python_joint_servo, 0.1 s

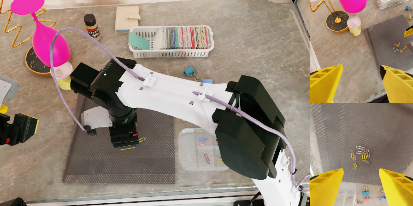R joints 58 124 105 -68 0 -40, 228 62 79, 3 4 -100, 99 13 3, 75. L joints 18 55 48 -54 22 34, 235 304 166, 52 -25 -82, -42 -91 1, 79. Camera -21 -11 703, 45 -1 -89, -5 -100 -1
right.servo_j([1.012, 2.166, 1.832, -1.185, -0.002, -0.690])
right.gripper.move(0.075)
left.servo_j([0.319, 0.965, 0.834, -0.951, 0.379, 0.597])
left.gripper.move(0.079)

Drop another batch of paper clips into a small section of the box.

right.servo_j([1.025, 2.241, 1.846, -1.178, -0.007, -0.742])
left.gripper.move(0.080)
